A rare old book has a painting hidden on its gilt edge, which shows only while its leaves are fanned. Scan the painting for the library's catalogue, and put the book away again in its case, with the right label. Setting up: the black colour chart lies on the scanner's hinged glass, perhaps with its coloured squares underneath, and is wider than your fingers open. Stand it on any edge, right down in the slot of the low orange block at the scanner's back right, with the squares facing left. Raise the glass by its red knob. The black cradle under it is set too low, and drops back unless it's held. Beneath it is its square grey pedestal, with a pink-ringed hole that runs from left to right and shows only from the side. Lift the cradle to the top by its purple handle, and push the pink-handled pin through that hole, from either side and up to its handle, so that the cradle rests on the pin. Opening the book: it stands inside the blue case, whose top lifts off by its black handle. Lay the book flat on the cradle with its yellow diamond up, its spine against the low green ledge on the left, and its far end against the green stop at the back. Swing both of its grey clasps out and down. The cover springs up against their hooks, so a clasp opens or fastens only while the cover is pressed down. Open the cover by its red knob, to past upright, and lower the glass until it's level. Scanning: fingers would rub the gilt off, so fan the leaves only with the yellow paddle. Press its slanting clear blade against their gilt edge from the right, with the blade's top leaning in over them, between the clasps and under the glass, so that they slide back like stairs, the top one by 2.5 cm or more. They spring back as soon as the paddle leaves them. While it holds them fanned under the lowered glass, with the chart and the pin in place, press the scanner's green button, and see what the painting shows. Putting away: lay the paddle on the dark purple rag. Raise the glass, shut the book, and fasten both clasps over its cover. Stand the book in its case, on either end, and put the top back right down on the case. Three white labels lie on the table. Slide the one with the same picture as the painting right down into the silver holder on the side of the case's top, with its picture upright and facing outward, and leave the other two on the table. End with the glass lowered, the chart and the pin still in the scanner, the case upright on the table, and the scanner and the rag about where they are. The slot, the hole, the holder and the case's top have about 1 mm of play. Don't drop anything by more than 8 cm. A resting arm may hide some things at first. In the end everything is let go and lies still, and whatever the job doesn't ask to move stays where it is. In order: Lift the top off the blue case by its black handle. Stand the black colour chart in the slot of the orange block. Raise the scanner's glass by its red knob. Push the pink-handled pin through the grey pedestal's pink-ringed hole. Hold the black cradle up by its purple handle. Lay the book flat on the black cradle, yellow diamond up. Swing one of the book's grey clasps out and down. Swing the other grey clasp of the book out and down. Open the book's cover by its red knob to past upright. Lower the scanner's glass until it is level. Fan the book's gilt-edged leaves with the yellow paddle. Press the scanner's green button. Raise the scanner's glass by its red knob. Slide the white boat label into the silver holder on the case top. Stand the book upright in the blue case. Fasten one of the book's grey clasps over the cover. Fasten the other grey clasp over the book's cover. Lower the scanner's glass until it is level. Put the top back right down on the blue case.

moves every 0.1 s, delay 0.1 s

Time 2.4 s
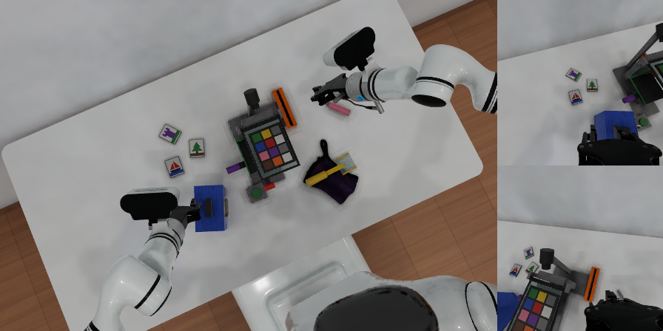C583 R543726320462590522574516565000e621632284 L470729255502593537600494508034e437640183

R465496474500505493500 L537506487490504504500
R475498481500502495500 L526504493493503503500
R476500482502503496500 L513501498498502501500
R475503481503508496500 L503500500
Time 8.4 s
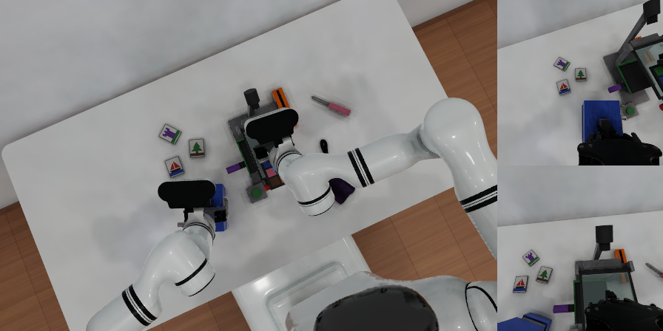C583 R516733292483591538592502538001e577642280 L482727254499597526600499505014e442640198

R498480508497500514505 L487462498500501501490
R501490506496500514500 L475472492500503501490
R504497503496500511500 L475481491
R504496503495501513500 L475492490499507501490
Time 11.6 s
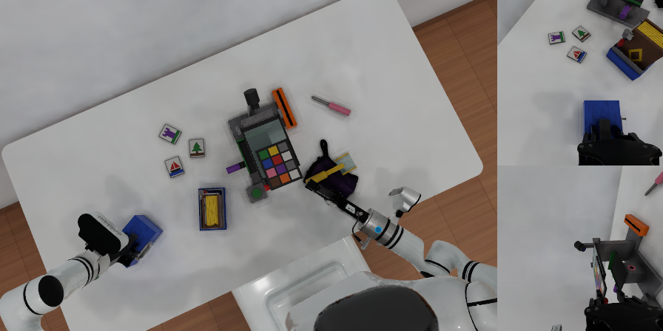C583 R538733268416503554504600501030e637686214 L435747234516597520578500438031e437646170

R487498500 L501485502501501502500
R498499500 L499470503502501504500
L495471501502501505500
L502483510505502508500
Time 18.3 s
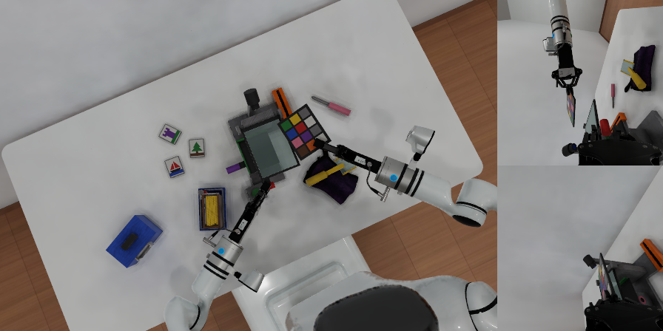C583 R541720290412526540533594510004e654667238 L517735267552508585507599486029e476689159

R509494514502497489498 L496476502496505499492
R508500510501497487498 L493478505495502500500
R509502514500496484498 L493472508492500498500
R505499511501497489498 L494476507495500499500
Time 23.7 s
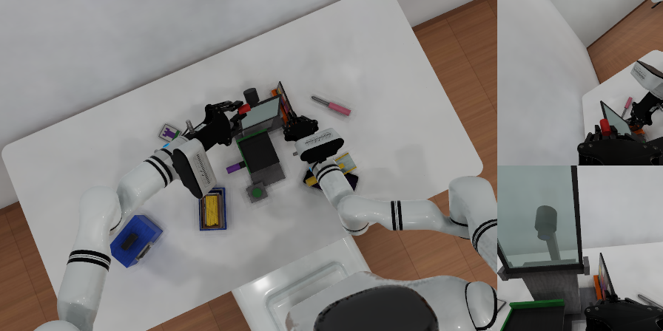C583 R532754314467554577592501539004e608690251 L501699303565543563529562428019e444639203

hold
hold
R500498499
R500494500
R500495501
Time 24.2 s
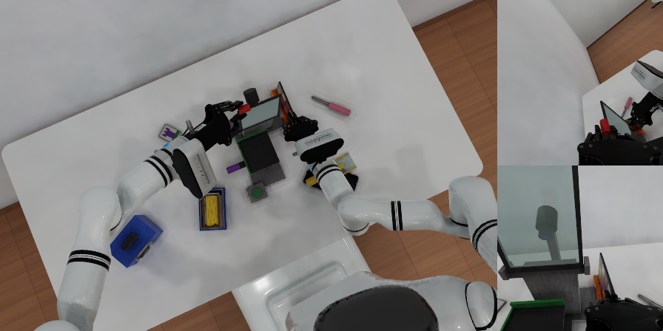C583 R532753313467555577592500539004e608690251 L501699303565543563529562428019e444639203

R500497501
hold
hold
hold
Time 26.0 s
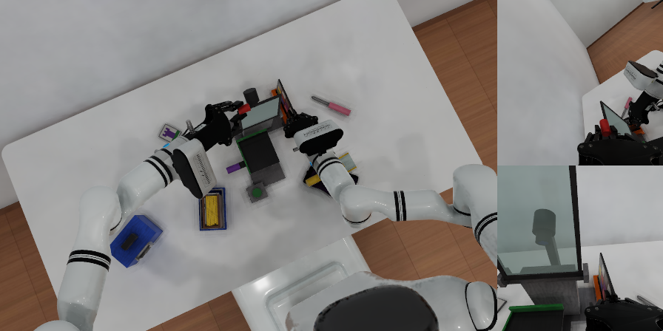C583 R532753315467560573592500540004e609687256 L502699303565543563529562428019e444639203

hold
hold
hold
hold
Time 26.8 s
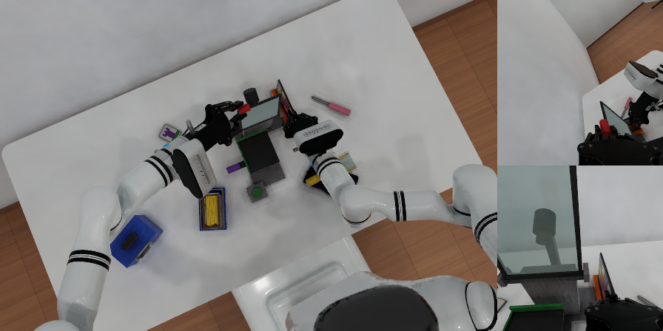C583 R532753315467560573592500540004e609687256 L502699303565543563529562428019e444639203

R501500499499500500498
R501499498497501500498
R501500499
R500501500
R500502500
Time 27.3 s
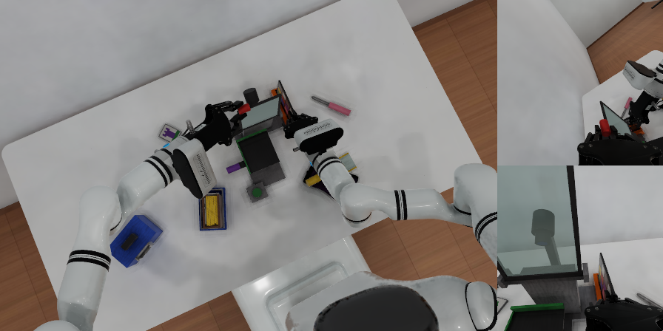C583 R532753314468562572592502540004e609687257 L502699303565543563529562428019e444639203

R500503500
R500503499e497497506
R499503499e496496507
hold
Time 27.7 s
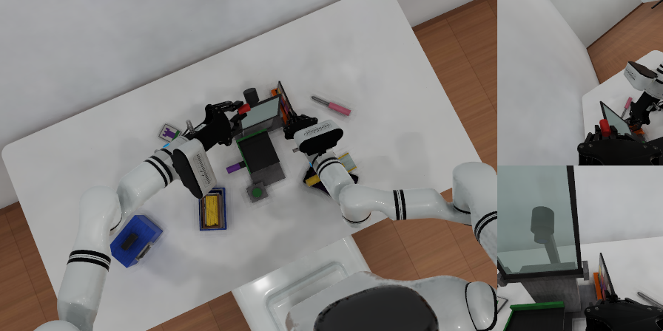C583 R532754314468562572592502539004e608686257 L502699303565543563529562428019e444639203

R500502501
R500503500
R500502500
R500502501
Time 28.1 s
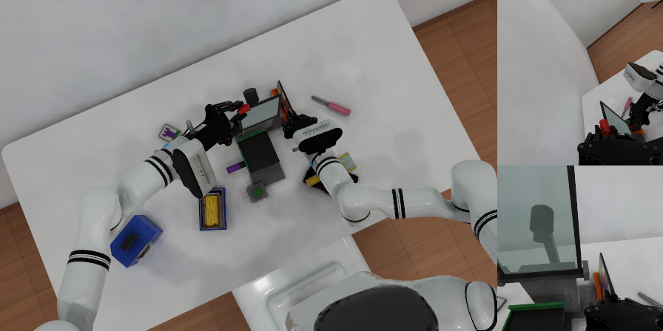C583 R532755314468562572592502539004e608686258 L502699303565543563529562428019e444639203

R499502502
R499501502
R499500502501500500497
R499501501e497498504
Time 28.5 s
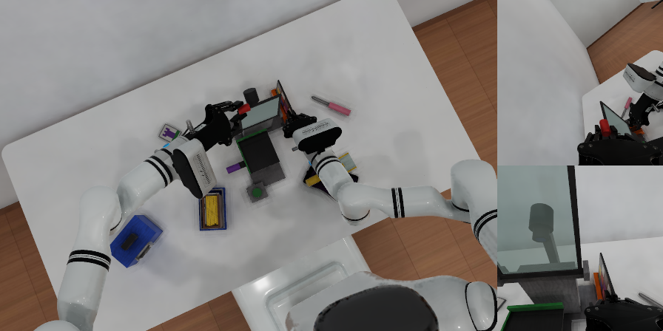C583 R531755315468562572592501540004e607686258 L502699303565543563529562428019e444639203

R500502501503500501497e497498503
R500501501503500501497
R500501501503500500498
R500501500503500501497
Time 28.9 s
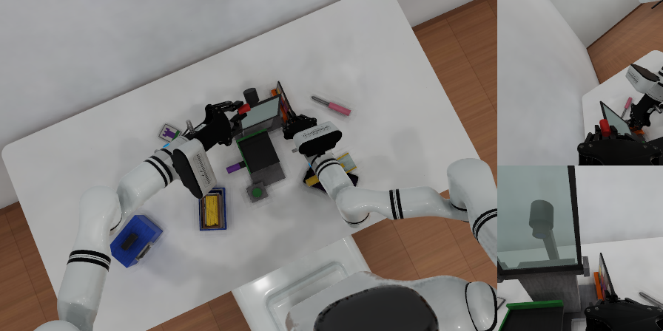C583 R531756314467559574592501539004e606685259 L502699303565543563529562428019e444639203

R500500500500500500498
R500500500500500500497
hold
hold
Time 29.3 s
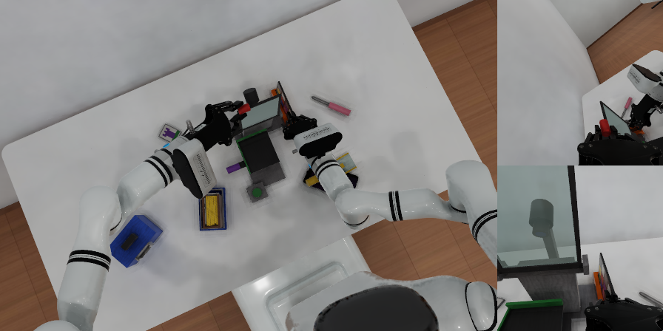C583 R532756314467558574592502539004e606686258 L502699303565543563529562428019e444639203

hold
hold
R500501500
R500502500502500501497
R500503500
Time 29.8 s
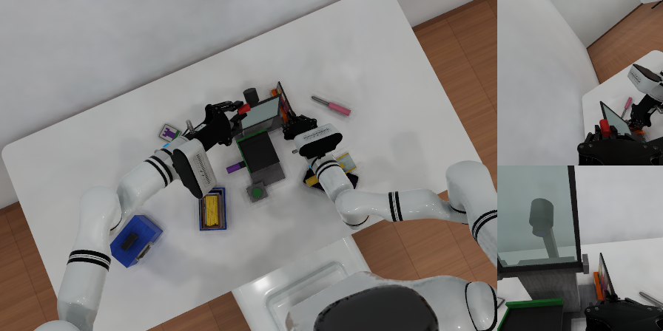C583 R532757314467558575592502539004e606686258 L502699303565543563529562428019e444639203

R500500500
R500500500
hold
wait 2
R500500500500500500515 L492495493500500500512
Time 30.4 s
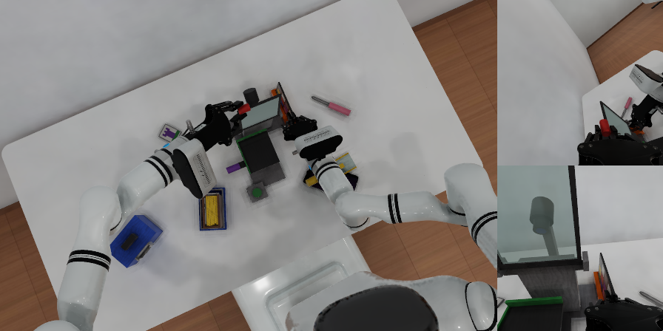C583 R532757314467557575592502539004e606687257 L502699303565543563529562428019e444639202

R500500500500500500515 L484490485500500500512
R500501500500500500512 L481503480503495500507
L484518478505490500500
L488525478503490500500
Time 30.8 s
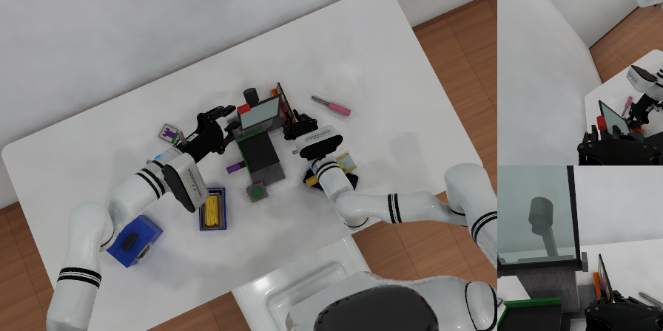C583 R532757315467556576592501539017e606687257 L498698297563540567531566431030e441639195

R502497491499500500505 L491526483502490501500
R506493484499500500505 L495531484502489503500
R509493482 L499535481501489503500
R518494489497499500500 L500536482499488503500
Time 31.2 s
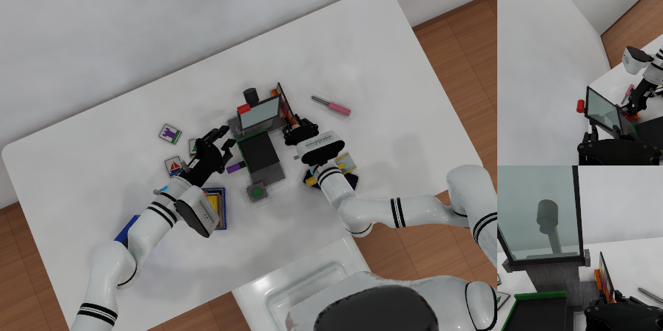C583 R532755310466557575592502540022e609687256 L495708291551539577537571440030e439650182

R525494493494497499500 L501536483497488504500
R529494498494497499500 L502533485497489504500
R529497505493493499500 L502533486495489505500
R532500511491489498500 L504535486492489506500
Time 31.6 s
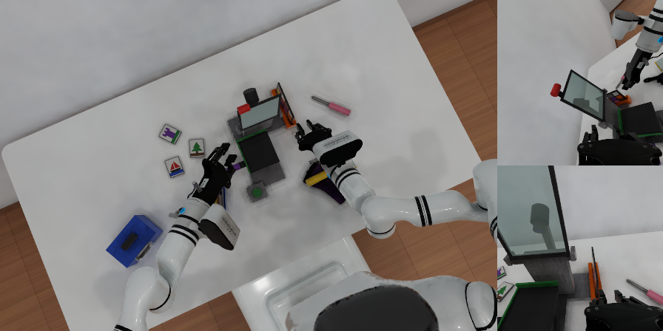C583 R540753306462563568589506544022e620682259 L495722284535544583542572444030e444663172

R529499515494492498500e536471512 L505525490494492504500
R527497518497490497506e532470508 L503522492491493504500
R528502514496485498506 L502527490487492506500
R532500521499484497500 L504522493486494506500
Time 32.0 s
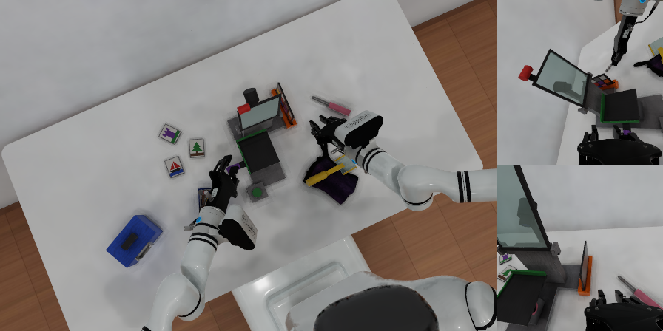C583 R549754310453570554581510558025e634669265 L495735280520557579543567440030e448669174

R533501522501483495500 L504519495484495505500
R528502517502483496500 L502513498484497505500
R528503516503483496500 L503510498484499504500
R530507509503483496500 L501508499483500504500
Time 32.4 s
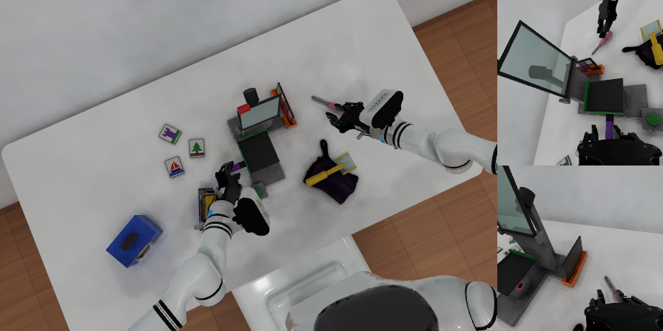C583 R559754316444572541564506577027e641657268 L497743277511575565544555429030e448665189

R530508507503485496500 L498505501484500504500
R522508502501491497500 L498501503490500503500
R515509501500495498500 L498500501492501503500
R511510500500495499500e498505500 L498502499491501502500
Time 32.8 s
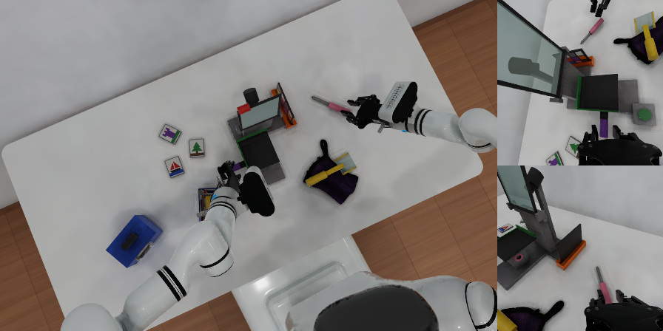C583 R568757319440573532549501587027e644657266 L497745276508587549542541419030e450656205

R510512499500496499500 L498500501492500502500
R507509500500497499500 L498500501493500502500
R503506500 L500500500495501501500
R502503500 L500503501496500500500
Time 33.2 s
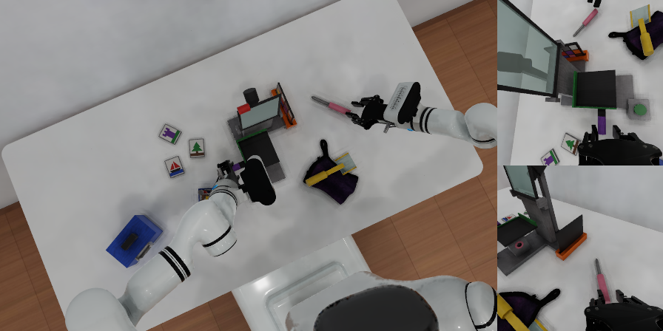C583 R572761318440574529544500590027e643659265 L496746276506592538540533414030e453651212

L500506501495500500500
L501507502495501501500
L502506502495501501500
L501505500496500500500
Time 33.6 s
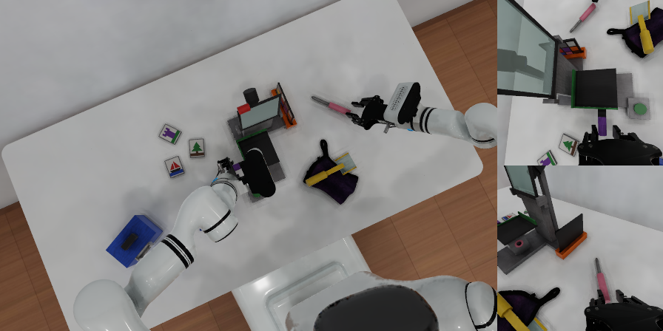C583 R572761318439574529544500590027e643659265 L496748277506594533539528412030e456650214

L501502500
hold
hold
hold
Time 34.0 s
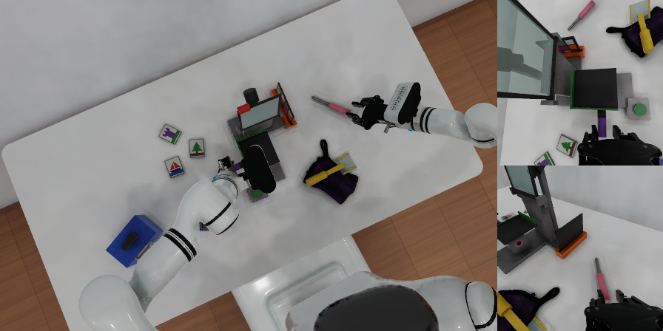C583 R572761318440574529544500590027e643660265 L496749277506595530540526412030e457650216

hold
R496508501 L500504501
R491516501500498500500 L500508503
R488516501 L501510503500501500500
R489512502 L501510503
R493507501 L501511502500501500495
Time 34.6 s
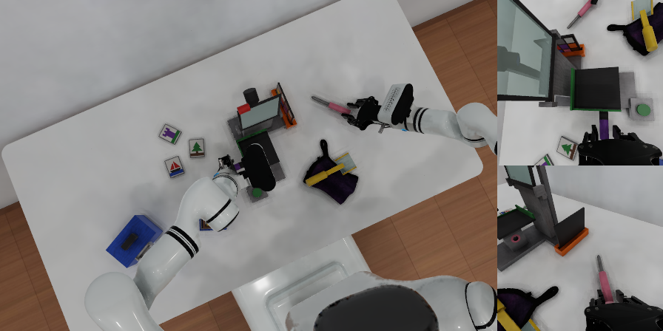C583 R570766319439574528542500591027e639664265 L496752279506595530539526412030e459652216

R495503500 L501511502500501500495
R497500501500500500495 L501507501
R499500501500500500495 L501503500
hold
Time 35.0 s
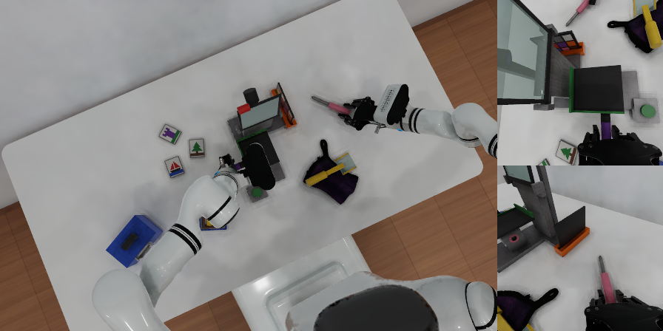C583 R569768319439574528542500591025e637666265 L496755280506595530538526411026e460653217

hold
hold
hold
R499499500500500500484 L499500500500500500481
R499499500500500500484 L500500500500500500481
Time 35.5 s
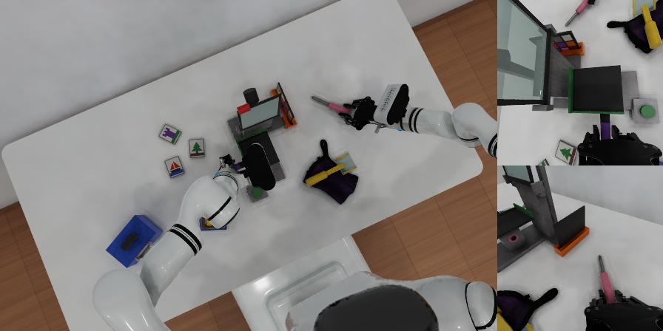C583 R569768319439574528542500591020e637666266 L496755279506595530538526411022e460654217

R500500501500500500492 L500500500500500500489
R501500501500500500493 L499499501500500500491
R501500501500500500493 L499500501500500500491
R500500500500500500493 L499500501500500500491
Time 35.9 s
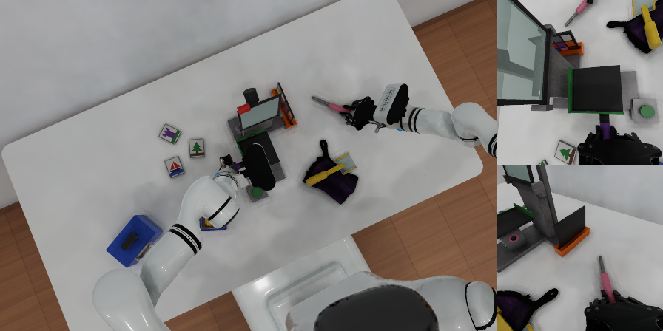C583 R568768319439574528542500591016e638665266 L496755279506595530538526411017e460654217

R498487499502495501490
R497474498504490501490
R498480498505486501490 L500494501
R499492498507483501490 L500488501
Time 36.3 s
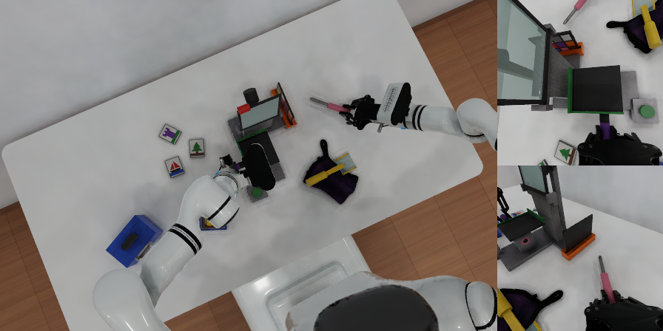C583 R567761318435572523530496595015e638664266 L496755279506595530538525411017e460653217

R497499495507482502490 L499485501
R495500491506482502490 L499485501
R493499489505483502490e482507508 L500485501
R492498489506483502490 L500485501
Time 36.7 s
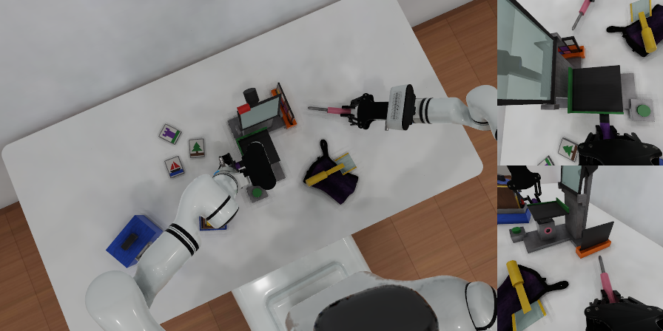C583 R566761315428569512503486599015e634666268 L496749279506595530538525411017e459650217

R484497485506482502490 L500491501
R477498478506482502490 L500496501
R470499476505484503490 L500498501
R470500478504487502490
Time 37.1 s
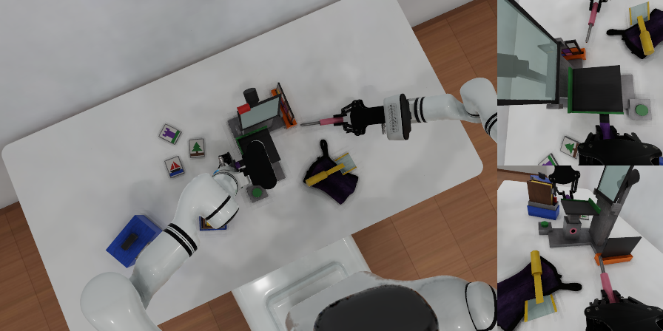C583 R560760310425566502482477596015e629667270 L496747279506595530538525411017e458648217

R472500481504489501490
R480499487503493501490
R484500490502495501490
R486501491501495500490
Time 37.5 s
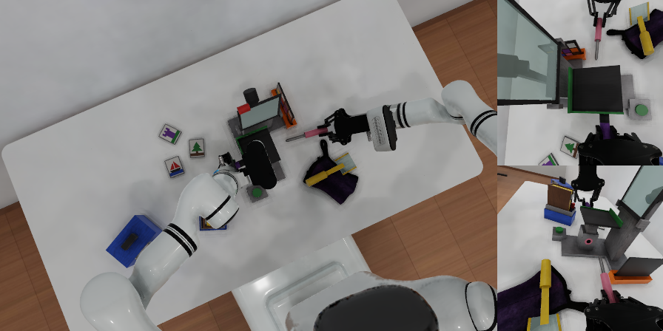C583 R550759303424565495470472591015e626668271 L496747279506595530538525411017e458648217

R486500491501495500490
R487499493501497501490
R490500494501497501490
R492501495
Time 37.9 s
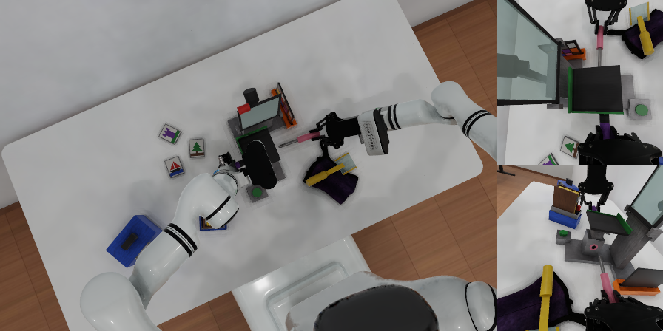C583 R546759300424565492466470589015e624669271 L496747279506595530538525411017e458648217

R493501495501498500490
R493501495501498500490
R493500495500497500490
R495500497
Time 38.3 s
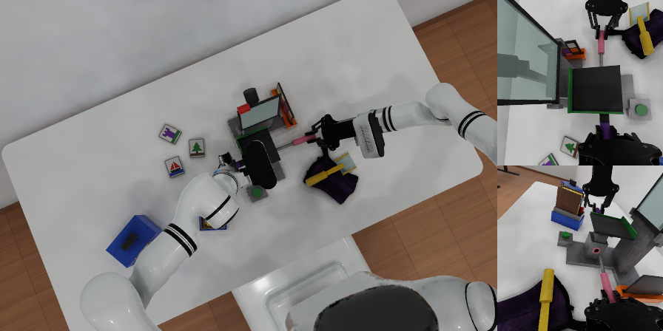C583 R542760299424565491463469588015e623669272 L496747279506595530538525411017e458648217

R497500498
R500501498
R500501498
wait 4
R500500498
R499501497500499500490
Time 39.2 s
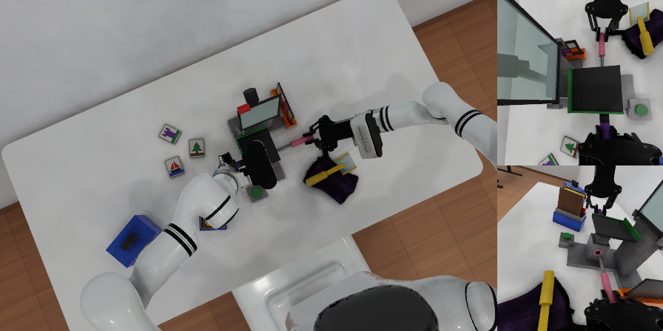C583 R542760298424565490462469587015e622669272 L496747279506595530538525411017e458648217

R498501498
R494500498
R493499498
R493499497
